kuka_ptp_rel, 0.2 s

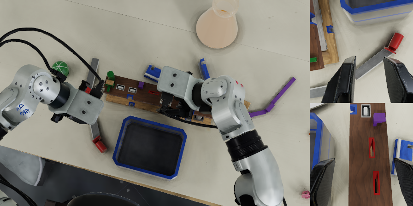R joints -72 -40 48 21 24 33 68, 331 -13 94, 2 69 -72, 100 -4 -2, 58. L joints -63 77 -51 -11 -28 17 -70, 258 127 103, -6 -47 -88, -97 23 -5, 26. Camera 102 -44 918, 25 6 -97, 22 -98 0

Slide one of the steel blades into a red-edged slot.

R: PTP_REL {A1 0.04, A2 0.03, A3 0.04, A4 0.08, A5 -0.04, A6 -0.09, A7 -0.03}
R: GRIP(58.4)
L: PTP_REL {A1 0.43, A2 -2.04, A3 -3.00, A4 -0.63, A5 5.91, A6 -8.32, A7 -2.96}
L: GRIP(26.9)
